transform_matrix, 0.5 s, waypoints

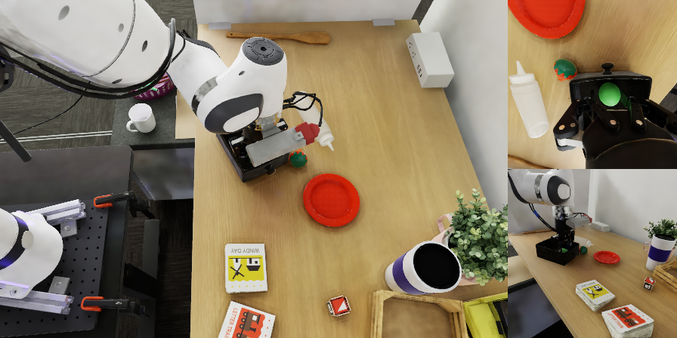R 530 207 33, 0 0 -100, -94 -35 0, 62. Camera 474 -201 777, 5 44 -90, 100 -8 2
matrix: 0.348 -0.938 0.001 0.530 -0.938 -0.348 -0.004 0.207 0.004 0.001 -1.000 0.033; gripper: 0.062

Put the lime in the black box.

matrix: 0.344 -0.939 0.002 0.532 -0.939 -0.344 -0.003 0.214 0.003 -0.001 -1.000 0.072; gripper: 0.061
